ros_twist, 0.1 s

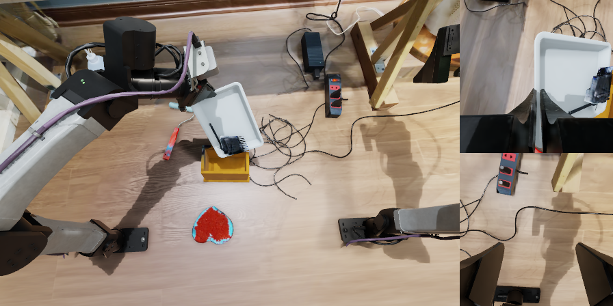R 339 -448 306, 56 2 -83, 9 -99 4, 86. L 338 68 278, 28 -84 -46, -96 -21 -19, 4. Camera 44 31 708, 31 0 -95, -4 -100 -2

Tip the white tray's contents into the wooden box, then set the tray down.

right_twist: {linear: {x: 0.000, y: 0.000, z: 0.000}, angular: {x: 0.00, y: 0.00, z: 0.00}}
right_gripper: {position: 0.087}
left_twist: {linear: {x: -0.004, y: 0.000, z: 0.011}, angular: {x: 0.00, y: 0.00, z: 0.00}}
left_gripper: {position: 0.000}
